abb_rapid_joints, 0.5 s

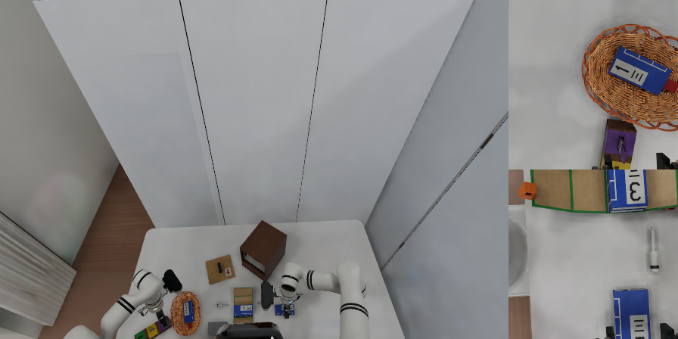R joints 63 89 -160 -81 74 61 -20, 289 -146 40, 0 0 -100, 100 -1 0, 54. L joints -25 -75 114 95 121 95 198, 255 369 106, -8 14 -99, -77 -64 -3, 52. Camera -48 -35 1271, 69 -1 -72, -4 -100 -3
T_ROB_R: MoveAbsJ [63.0,88.8,-160.2,-81.4,74.1,60.8,-20.1], vmax, fine, tool0;
T_ROB_R: g_MoveTo 53.9;
T_ROB_L: MoveAbsJ [-24.9,-74.9,113.9,94.6,120.6,95.3,198.1], vmax, fine, tool0;
T_ROB_L: g_MoveTo 52.5;

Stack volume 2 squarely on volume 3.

T_ROB_R: MoveAbsJ [58.8,93.3,-157.8,-76.9,69.2,61.2,-22.6], vmax, fine, tool0;
T_ROB_R: g_MoveTo 29.2;
T_ROB_L: MoveAbsJ [-25.8,-83.6,103.0,106.2,122.1,107.7,143.6], vmax, fine, tool0;
T_ROB_L: g_MoveTo 54.5;
